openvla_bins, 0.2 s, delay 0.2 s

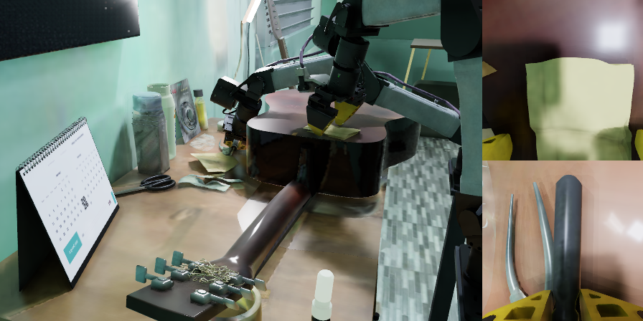R -17 -46 1262, -22 55 81, 96 26 9, 17. L 192 -77 952, -16 83 54, 65 -32 69, 83. Camera 433, 1 -93 -36

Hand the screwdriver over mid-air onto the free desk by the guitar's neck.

131 124 125 121 126 128 35 117 121 110 167 125 91 187
